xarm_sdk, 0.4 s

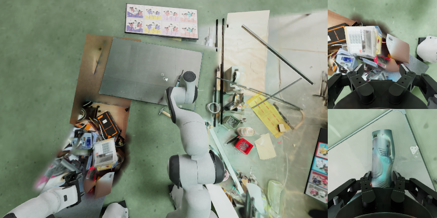R 688 -473 49, 0 -1 -100, -56 83 -1, 50. L 327 236 311, -2 0 -100, -100 4 2, 85. Camera 468 -257 1044, 14 -4 -99, -30 -95 0
right.set_servo_cartesian([688.3, -473.4, 49.2, -179.4, -0.2, -146.0])
right.set_gripper_position(502)
left.set_servo_cartesian([326.7, 236.2, 310.6, 178.6, -0.2, -92.3])
left.set_gripper_position(849)

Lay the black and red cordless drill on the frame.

right.set_servo_cartesian([692.3, -470.0, 35.8, -180.2, -0.1, -146.0])
right.set_gripper_position(102)
